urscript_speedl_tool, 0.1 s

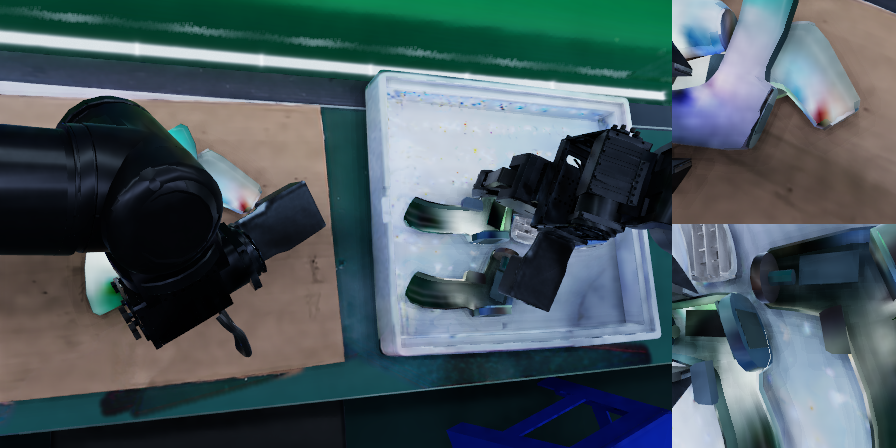R 454 643 199, 13 97 20, -94 5 35, 48. L 45 661 104, -7 97 25, 52 25 -82, 59. Camera 697, 33 92 21, 94 -34 0

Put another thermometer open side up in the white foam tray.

speedl(in_tool([0.007, 0.002, 0.010, -0.08, 0.00, 0.05]), a=5) # right
rq_move(111) # right
speedl(in_tool([-0.002, 0.003, 0.014, -0.03, 0.00, 0.00]), a=5) # left
rq_move(209) # left
